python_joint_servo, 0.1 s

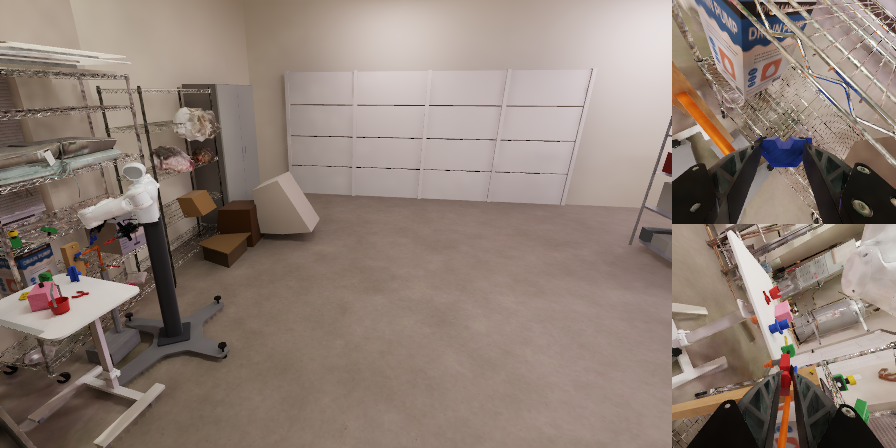R joints -33 -18 -40 -131 -29 13 -37, 235 -18 99, 54 83 -16, 39 -8 92, 13. L joints 18 -87 5 -100 -124 -31 85, 392 -148 104, 62 -13 -78, 22 -92 33, 44. Camera -412 2536 1026, -32 -88 -35, -94 35 0
right.servo_j([-0.572, -0.311, -0.699, -2.280, -0.512, 0.229, -0.651])
right.gripper.move(0.013)
left.servo_j([0.309, -1.526, 0.091, -1.751, -2.167, -0.546, 1.490])
left.gripper.move(0.044)

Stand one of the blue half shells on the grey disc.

right.gripper.move(0.000)
left.servo_j([0.286, -1.675, 0.148, -1.580, -2.261, -0.696, 1.519])
left.gripper.move(0.000)
